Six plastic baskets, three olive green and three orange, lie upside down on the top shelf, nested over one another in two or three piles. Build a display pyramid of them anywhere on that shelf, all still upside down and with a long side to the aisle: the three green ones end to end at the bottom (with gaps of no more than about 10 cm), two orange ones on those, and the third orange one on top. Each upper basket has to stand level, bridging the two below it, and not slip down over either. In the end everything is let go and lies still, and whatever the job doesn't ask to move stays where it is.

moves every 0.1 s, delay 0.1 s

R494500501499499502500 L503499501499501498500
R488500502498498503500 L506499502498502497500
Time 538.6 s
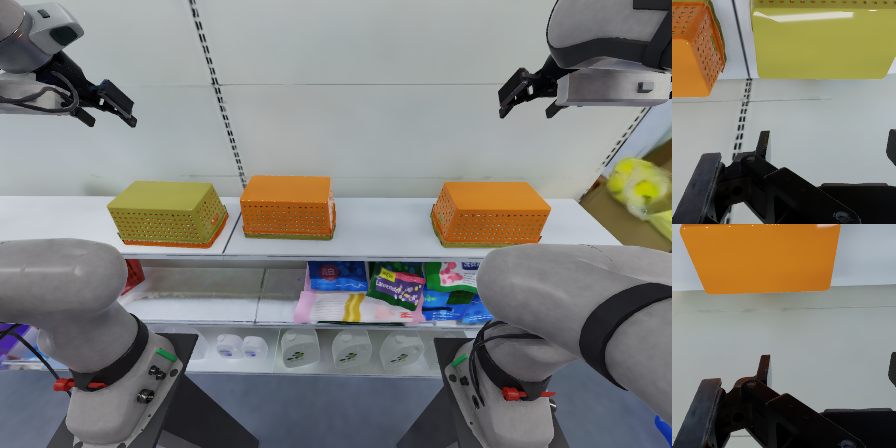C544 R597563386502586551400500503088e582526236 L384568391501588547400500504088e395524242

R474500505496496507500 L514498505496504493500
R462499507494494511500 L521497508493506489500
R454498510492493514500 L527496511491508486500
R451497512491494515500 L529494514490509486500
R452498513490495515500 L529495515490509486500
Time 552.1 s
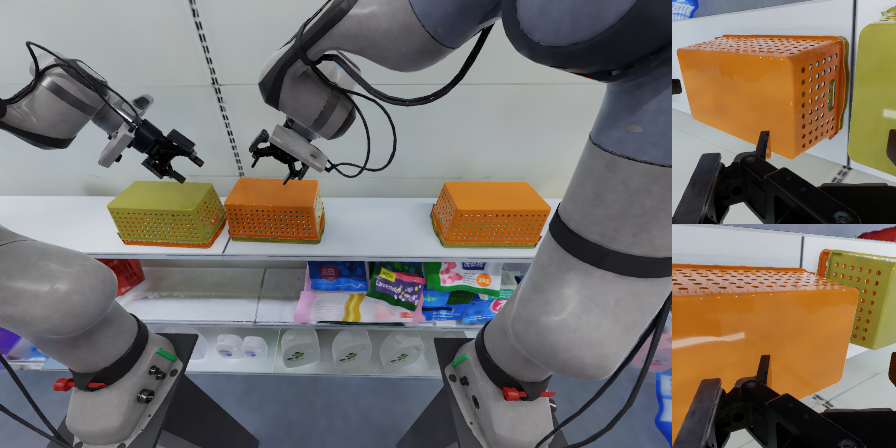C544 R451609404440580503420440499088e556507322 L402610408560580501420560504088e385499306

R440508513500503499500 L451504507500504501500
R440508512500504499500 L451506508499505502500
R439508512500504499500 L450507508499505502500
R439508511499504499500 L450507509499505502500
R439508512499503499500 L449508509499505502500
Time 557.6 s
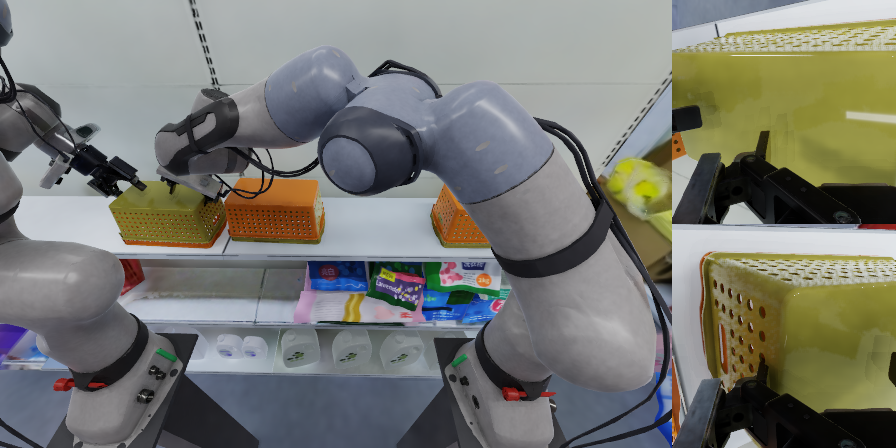C544 R393629404448585504415447503088e519544334 L357629407555583498417555510088e384506333

R476506499 L519505490
R475501499 L520500490
R474496498501500503500 L522495490
R474484499502500504500 L522484490
R474473499502501504500 L522473492
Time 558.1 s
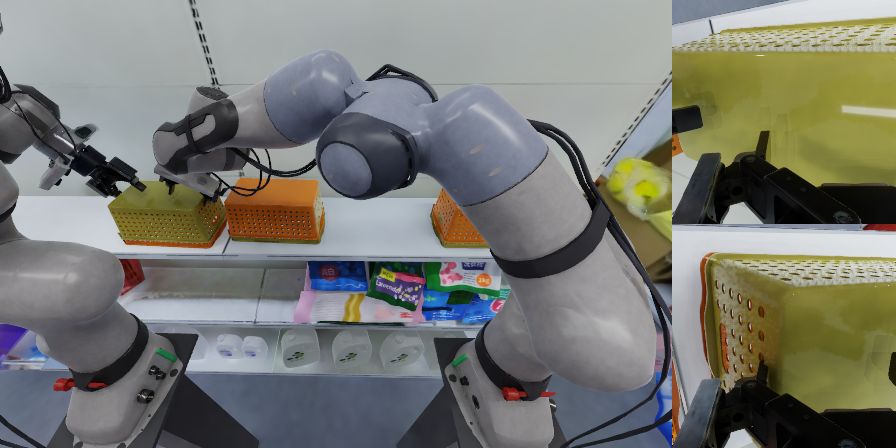C544 R393629404450586503414450503088e519545335 L357629407554584500416553509088e384504329

R475460500502501505500 L523461493
R476450500502500505500 L524452493497501498500
R478443498501500505500 L526447493497501497500
R479440498501500506500 L527445493497501496500
R482440497501500506500 L530447494496502496500
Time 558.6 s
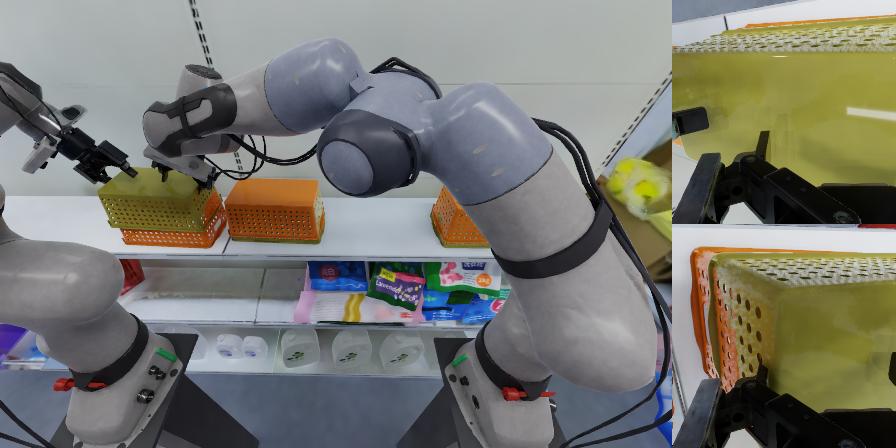C544 R392616405451587504413450503088e520542334 L356614408552585502415552509088e383501320

R485442497501500506500 L533449494496502497500
R494447497501500506500 L542454494495502497500
R502452498501500506500 L551459494495502497500
R513461497501500506500 L562468493495502497500
R522469495501500506500 L570476492495503497500
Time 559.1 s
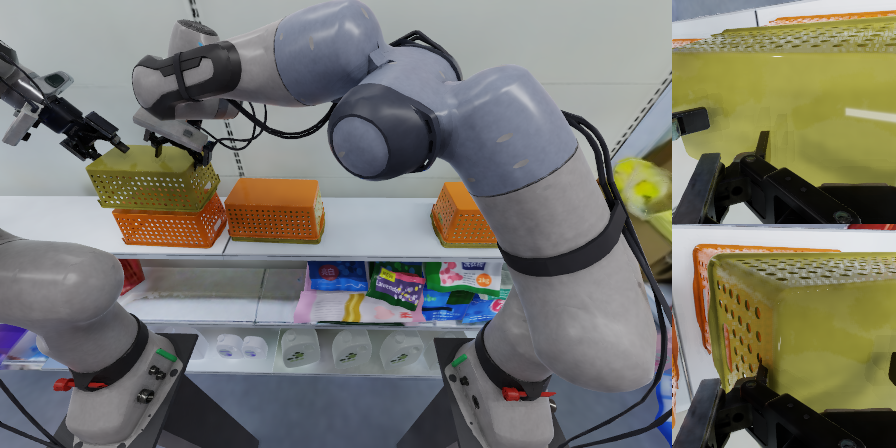C544 R399599408451587504413451504088e526533332 L363596410552585503415552508088e383499309

R526475492501499507500 L574482489495503497500
R528481490502498507500 L577489487496502497500
R528485488502497508500 L577494486496502497500
R526487487502497509500 L575498486497501498500
R526488488502497509500 L575500487497501498500
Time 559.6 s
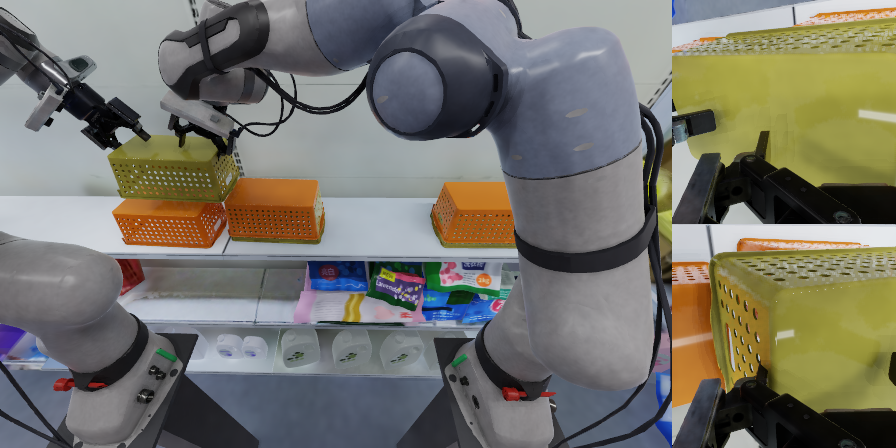C544 R416596408453588504412453504088e536521329 L380592410553585500416553508088e384499303

R526488489502498509500 L575500488
R525487490502498509500 L574500490
R525486491502498509500 L574500491
R525486491502498509500 L574500492
R524486492502498509500 L573499492500499497500
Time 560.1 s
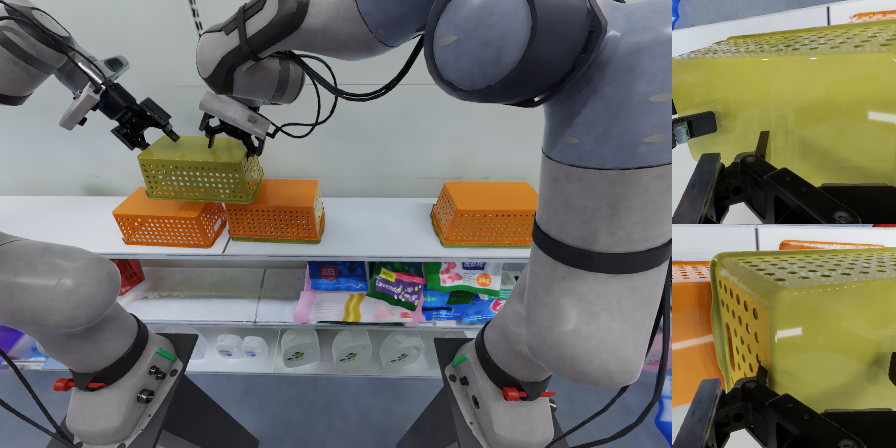C544 R437596408453588503412453504089e549511324 L400593409553585499415552508088e386499298

R524485492502498509500 L573499492
R523485493503498509500 L572499491
R522485493503498509500 L571499491
R522485494503498509500 L571499491
R523484494503499508500 L572498492499499498500
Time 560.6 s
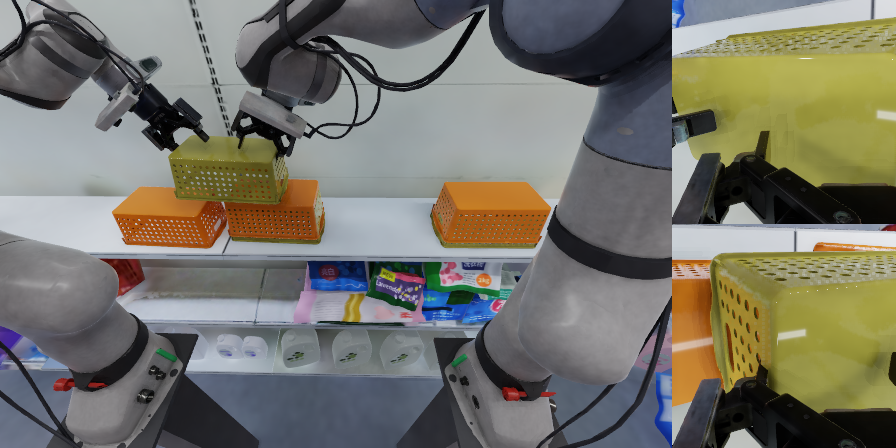C544 R453597407452588502413452503089e558505320 L417593409553585499415553509088e387499296

R522484495504499508500 L571498492
R522484495504499508500 L571498492
R522483496504498508500 L571498492499498498500
R522483497504498508500 L571499492499498498500
R522483498503498508500 L571499492499499498500
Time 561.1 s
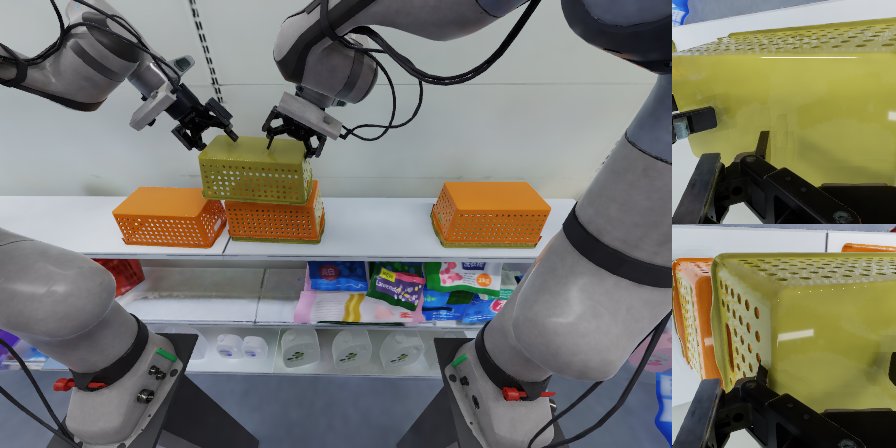C544 R472597407451587502413451503089e568501314 L435593409553585500415552508088e388499296

R522483497503498507500 L571500492
R522482497503498507500 L571501493
R522482497503498507500 L571502495
R522482497503498507500 L571504497498499498500
R522481497502498508500 L571505498
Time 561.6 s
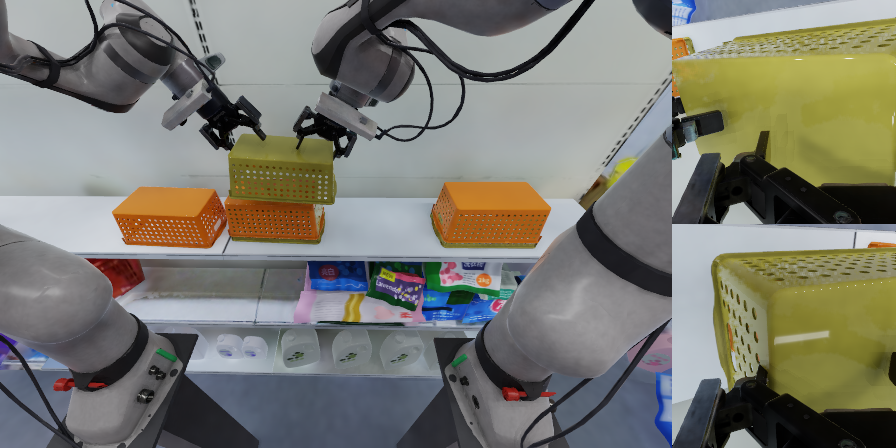C544 R490597407451587502413451502089e576499309 L453591407553585501416553508088e390498296

R522481497502498508500 L572505500
R523481498503498507500 L573504502
R522481498503498507500 L572504504
R523481497503498507500 L573503505
R524481497503498506500 L574503505
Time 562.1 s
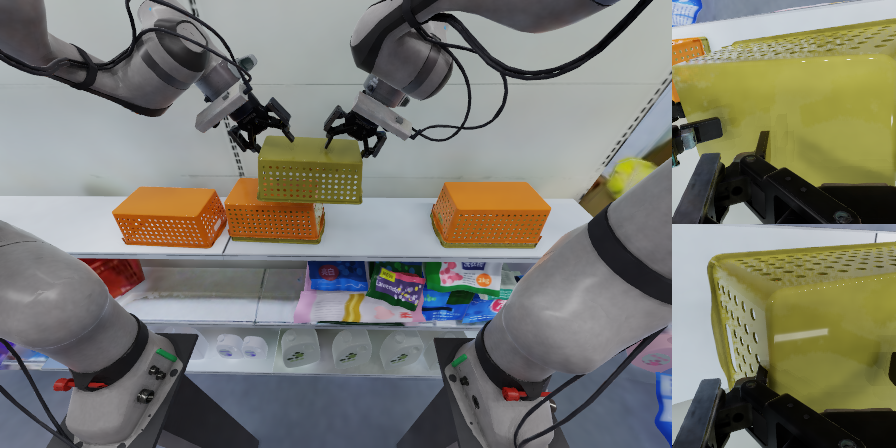C544 R507597407450587501413450503089e583499303 L471592406553585501416553507088e394498300

R524482497503498506500 L574503505
R525482498504497505500 L575504505498499499500
R526483498504497505500 L576504505
R525483498504497505500 L576505506
R525488498504497505500 L575509505
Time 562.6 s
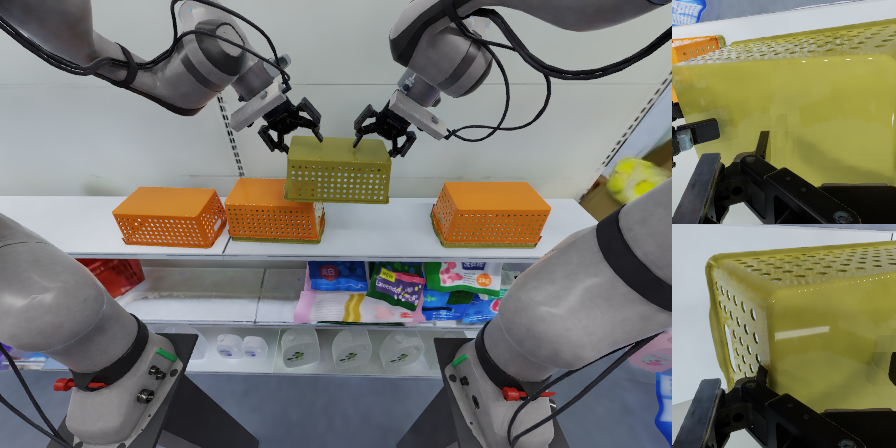C544 R525597407449586501414449503089e588498299 L489592406553585500415553506088e400499307

R524493497504497504500 L575514505499499498500
R522497497504497504500 L573517505
R515507497503497504500 L566528504
R509516497503496504500 L560536504
R504522497503496504500 L555541503
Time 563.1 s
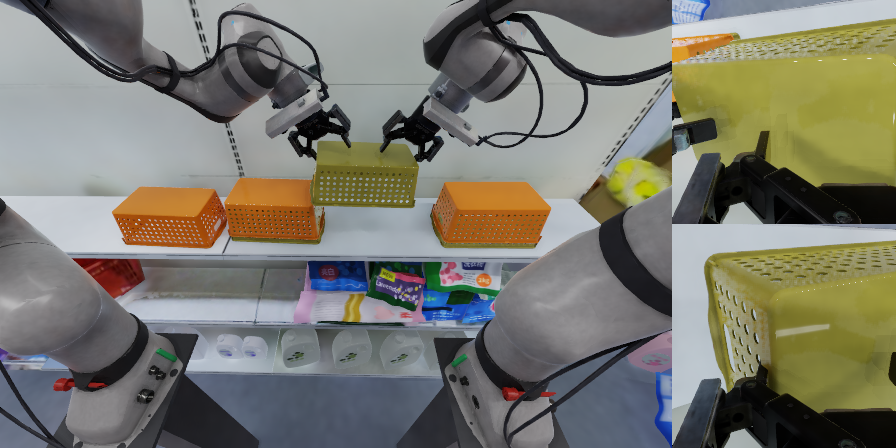C544 R541602406449586501414449502089e591499297 L505598406552585501415552506088e407501315

R500528499503497504500 L550545503
R498534504504498504500 L548546502500499497500
R496537507504499504500 L546545502500500497500
R495539508503499504500 L544545501500500497500
R494540508503499503500 L544545501500500497500
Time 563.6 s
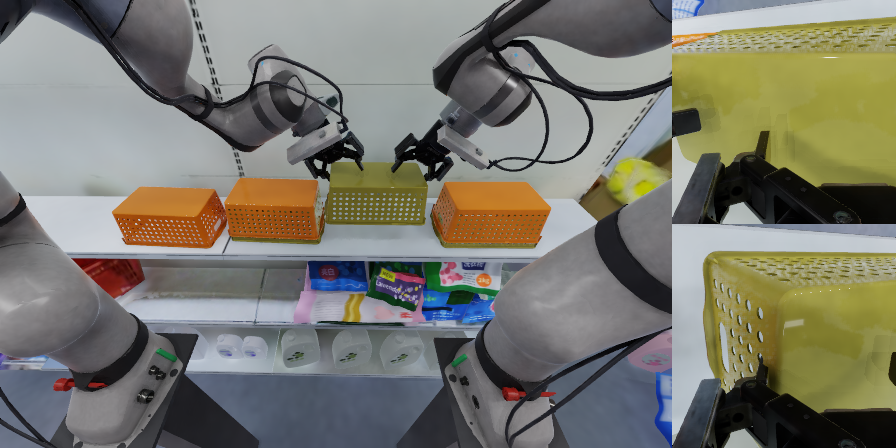C544 R549616403448585501415448501089e590499301 L512615405552586500414551504088e415504324

R492539509503499503500 L542544502501500496500
R491538509503499503500 L540543502501500496500
R488528509503499503500 L537533502501500496500
R485519509503499503500 L534523502500501497500
R483512510503499503500 L530516503500501496500
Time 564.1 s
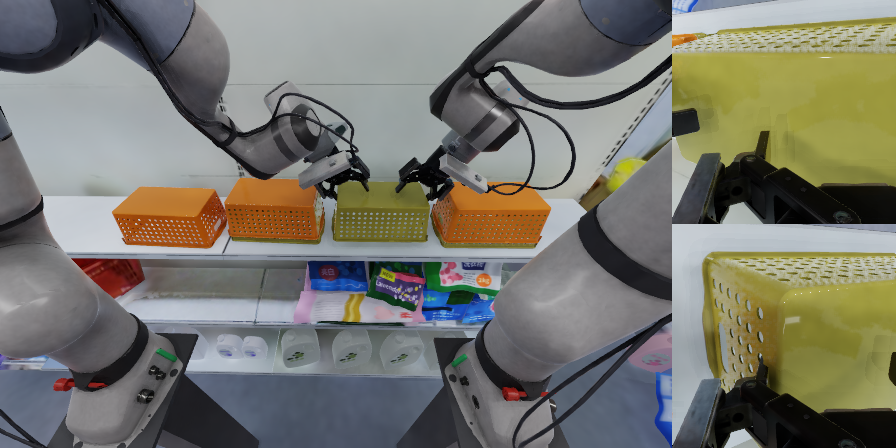C544 R553631402448585500415448501089e585499310 L516631404551586500414551504088e421509332

R482509510504498503500 L527513504501500496500
R485507512504498503500 L523511504501500496500
R488508513504498503500 L519512505501500496500
R492506514504499503500 L515510506501500496500
R496506516503499502500 L511510508501500497500
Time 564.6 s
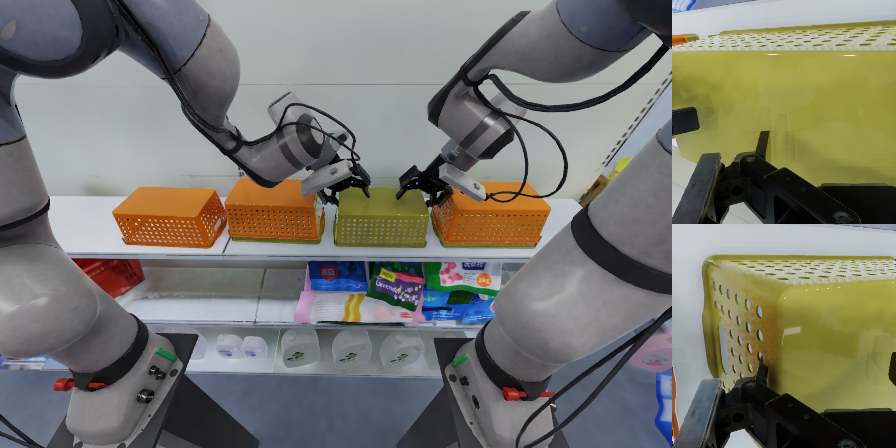C544 R553635402447585501415447501088e583500314 L516634405552585501415552504088e423511334

R495506515503498502500 L511509508
R499506515503498501500 L507509508
R501506515503498501500 L504510509
R504506515 L502510509
R506505516 L500510509
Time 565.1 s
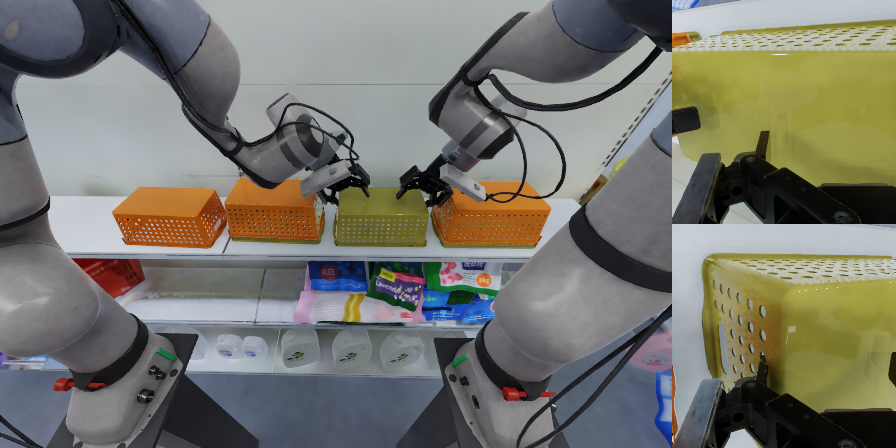C544 R554636403446584500416446500088e583500315 L516634406553585501415553504088e423511335

R508504516 L498510508
R510503516503500501500 L496510507
R510502515503500501500 L496509505
R508502514503500501500 L497509504
R506501514503499501500 L499510502
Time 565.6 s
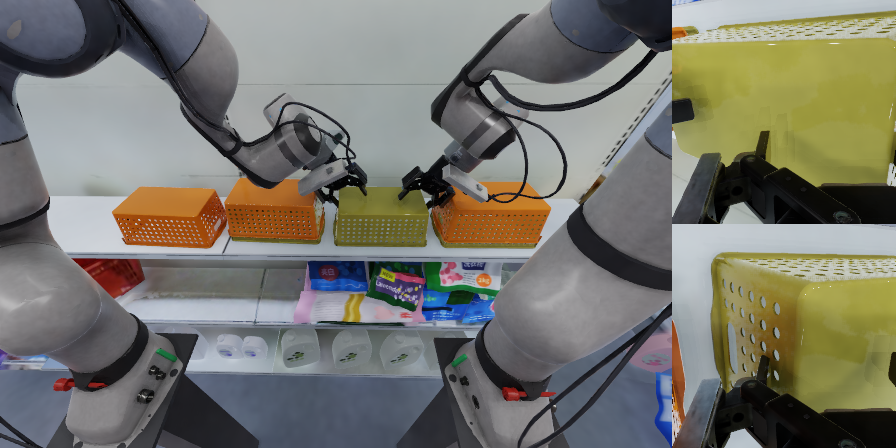C544 R556636403446584500416446501088e583501316 L515635407554584502416554504088e422511336

R504501514503499501500 L500510501
R504501514504499501500 L500510501
R504502514504499500500 L500509501
R504502514504499500500 L500506503
R504502513 L501503503
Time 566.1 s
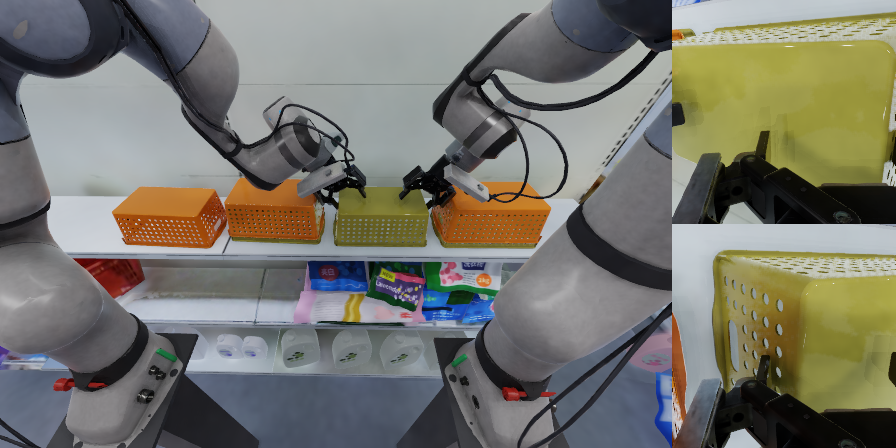C544 R556636404445584501416445499088e582501317 L514637407554584500416554505088e422512337

R502503510 L502500503
R501502505 L503498502
R500501502 L502498502
L502498502
R499498499
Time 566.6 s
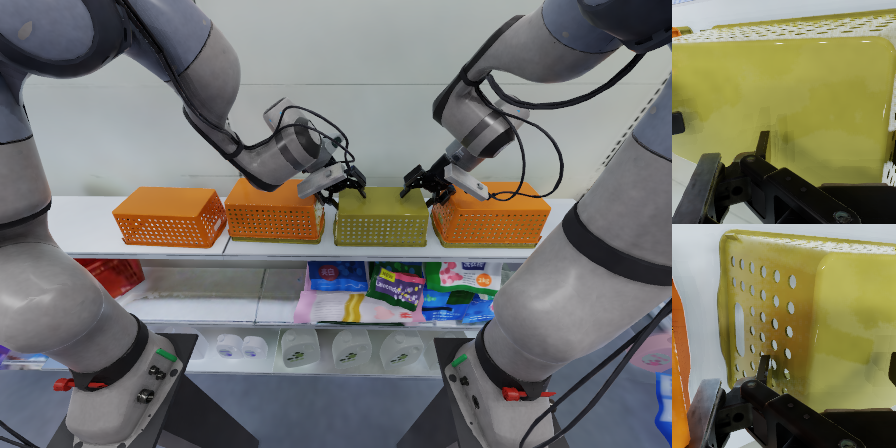C544 R557637407446584502416446498088e581501319 L515637407554584501416554505088e422512337

R499498499
R499498499
R499498499
R499498499
R499498499
R499498499
R499498499
R500492499 L498494500
R501487499 L497489500
R505473500 L495476500
R509462499 L492463500
R515453498 L493453497
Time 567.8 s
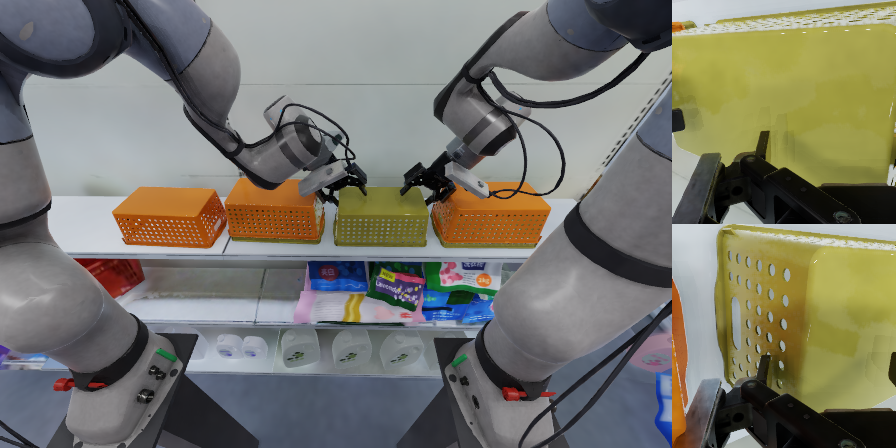C544 R558633408446584503416446496088e583501316 L515634410555584502416555505088e422511336

R519449497 L495447494498501500500
R527453495498502502500 L504450491
R534459494497502502500 L512457490
R542470492496501502500 L523468490498501500500
R547478492496501501500 L532477490
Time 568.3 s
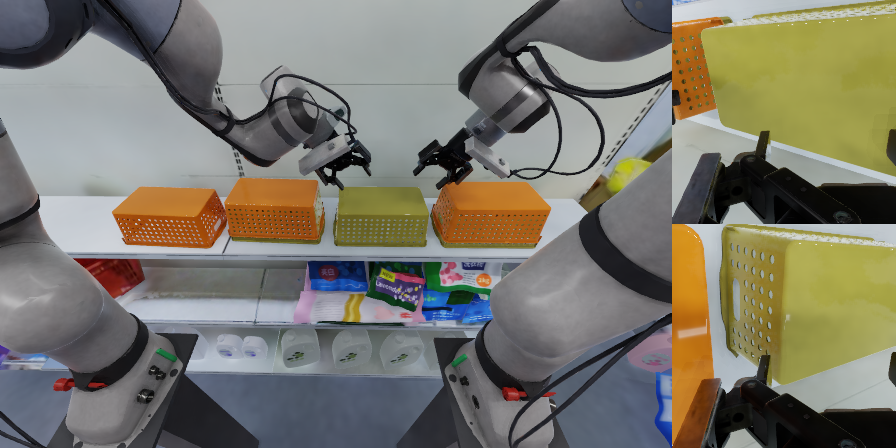C544 R567617409444582505417444496088e590499306 L520618410557582502418557505088e419508331

R548484493496501501500 L537483491
R549490493497500500500 L541490492498501500500
R550493492497498500500 L545495495
R551496492497498500500 L546500497
R552499493497498500500 L548502499499500500500
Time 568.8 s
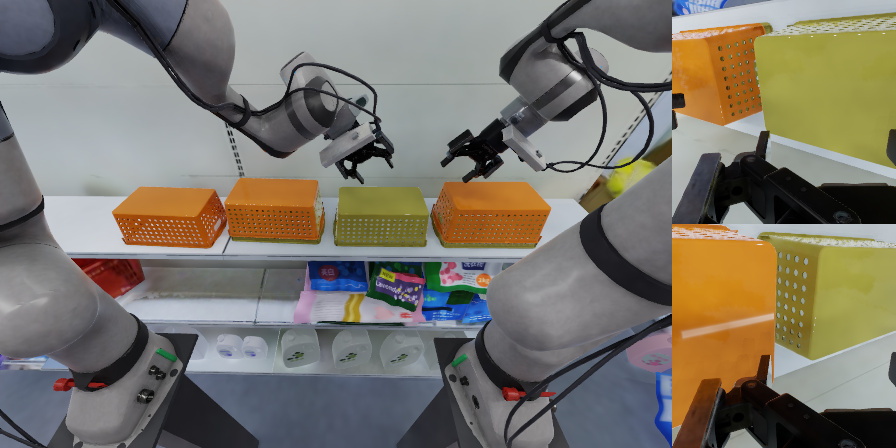C544 R584611407441580506419441498088e593499304 L535612407558581501419558505088e423510332

R554503494497498500500 L549502500
R555506495496497499500 L549502501499500499500
R556508495495497499500 L549502502
R556509496495497499500 L550502502500499499500
R556509496495497499500 L550501502
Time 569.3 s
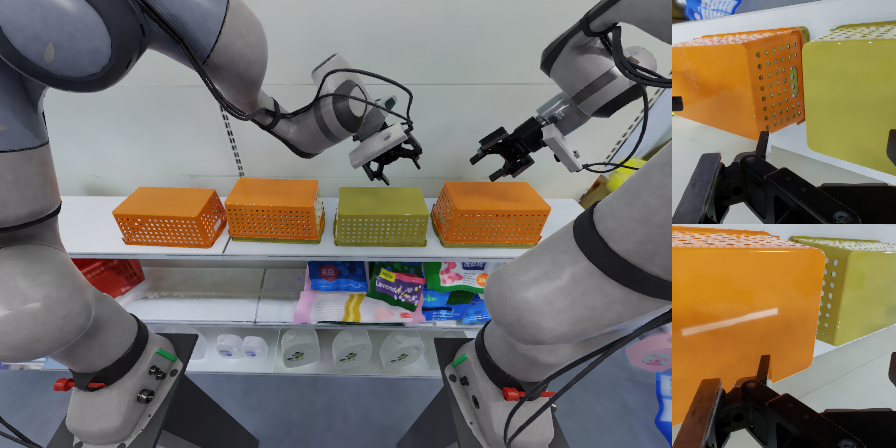C544 R601610406438578507421438497088e594500308 L552612405560580499420560505088e431516336

R556508497495497499500 L550501502501499499500
R555507497495498500500 L550501503
R554507498495498500500 L550501504501499499500
R554508499496499501500 L550502504
R551509499496499501500 L548503504501499499500
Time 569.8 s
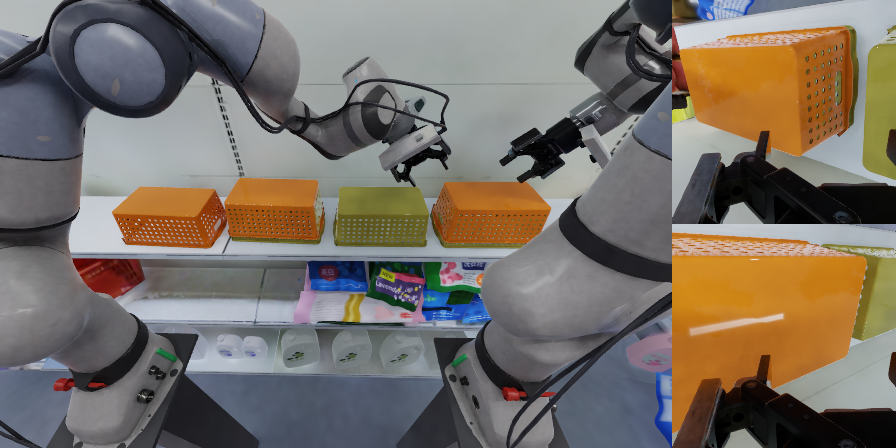C544 R620610404437578505422437497088e594502318 L570612404563578499422562505088e441525339

R547509499496499501500 L543503503
R540509499496499501500 L536503503
R533510499496498500500 L529504504500500500500
R527510499496498500500 L523505503
R522510499496499500500 L517505503
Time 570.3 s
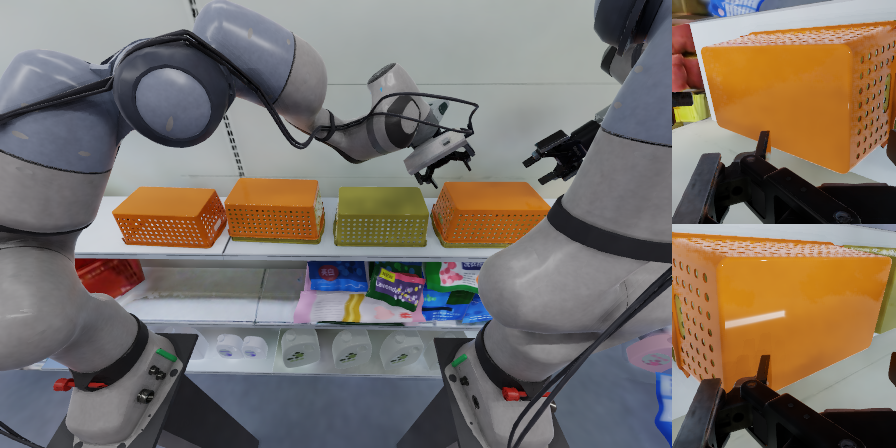C544 R633611404436577505423436496088e596506329 L584613404565576500424565505088e448533341

R518509499496499500500 L514505502
R516508498496499500500 L512504501
R515508498496499501500 L510503501
R512507498496499501500 L507502501
R512508498496499501500 L507503501
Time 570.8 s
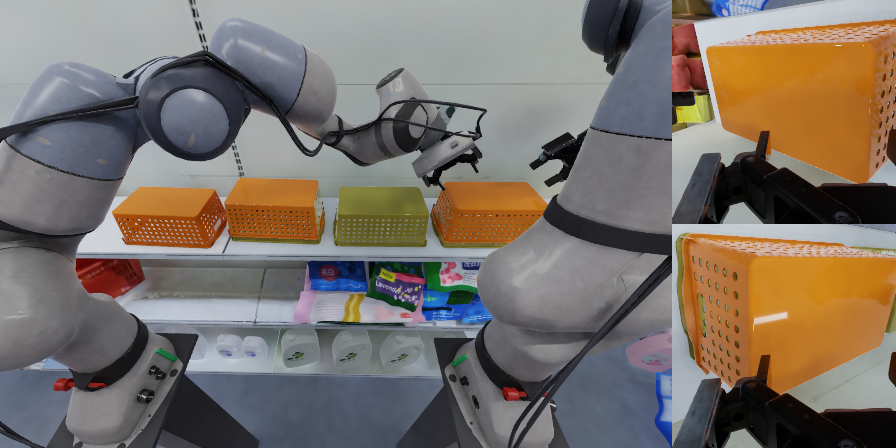C544 R638613404436577505423436497088e597508333 L588615404566576500425565505088e451538342

R512509498496499500500 L507504501
R510508498496499500500 L505504500
R508506498497499500500 L503503500
R506505498497499501500 L501502501
R504504498497500501500
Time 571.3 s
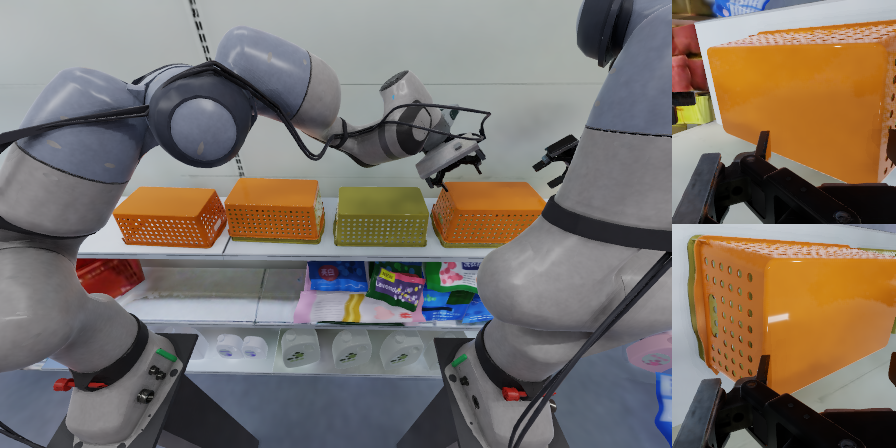C544 R640614404436577504423436496088e598510335 L590616404565576500424565505088e453540342

R504504498497500501500
R504504498496499500500
R504504499497499500500
R503504499
R502503499
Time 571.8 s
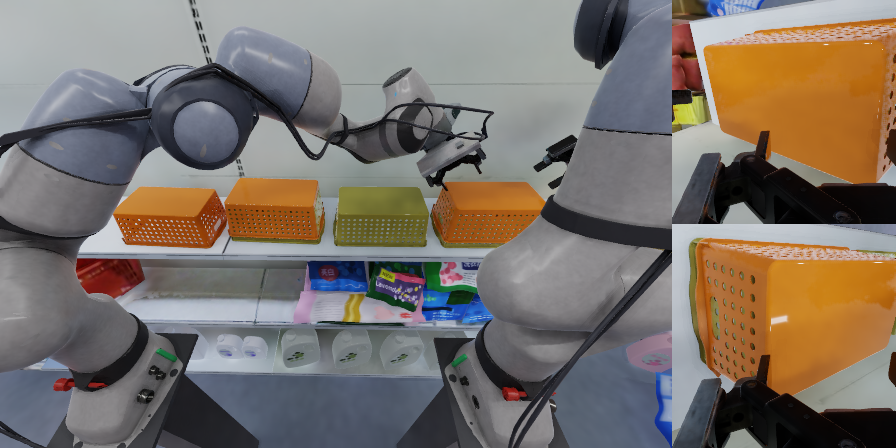C544 R640615403435576503424436497088e599510337 L590616404564577500423564505088e453541342

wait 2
R500497499
R500497499
R499498499
R499498499
R498498499
R498498499
R498499499
R498499499
R497507498 L499508499
R496516497500501500500 L498517499
R495530496 L499530498
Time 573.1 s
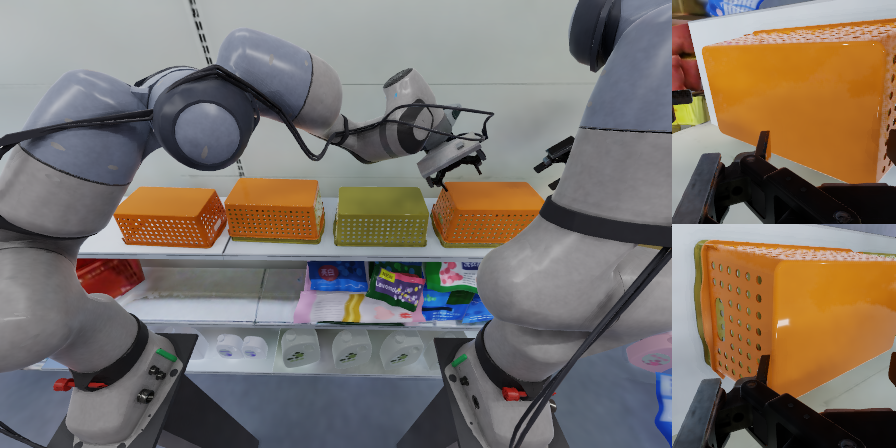C544 R641616403435576501424435498088e599512338 L590617404563577499423563504088e454542342

R495542496 L501540498
R494546497 L505541498
R494546499 L509538497502501497500
R492535500 L514524498502501496500
R491523502 L517510500502501496500
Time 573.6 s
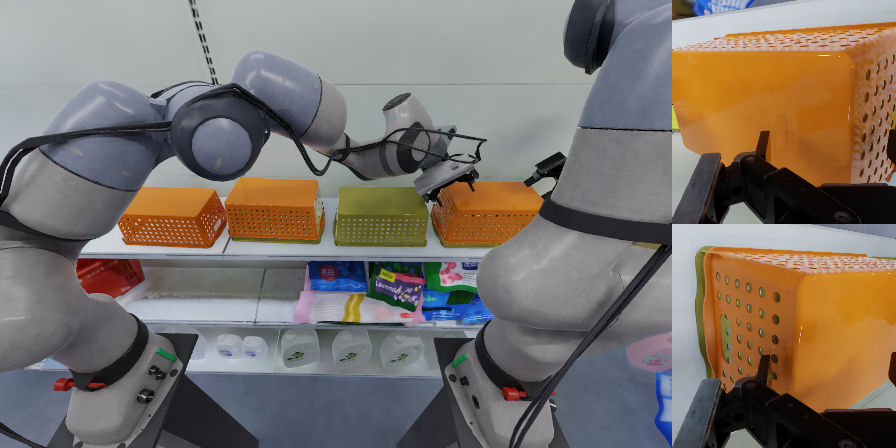C544 R637628401435576500424435498088e599513340 L591632403562579499422562503088e456548343

R490513502 L519500501502501496500
R490508502 L520496501502501497500
R488506501 L519497499
R486504499502502499500 L517499498
R484503498502502499500 L516501497
